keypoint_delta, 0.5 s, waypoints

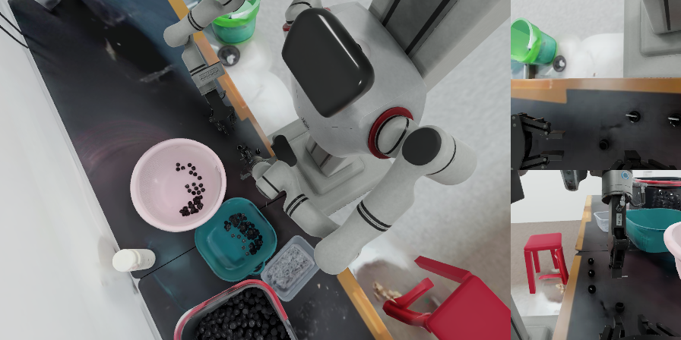R -87 997 402, 45 50 -74, -86 0 -51, 23. L -29 1004 305, -22 86 45, 47 50 -73, 0. Camera 1046, 0 97 25, 100 0 0

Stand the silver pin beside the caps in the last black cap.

R500500500496500498504500502 L507507490489481532486484517
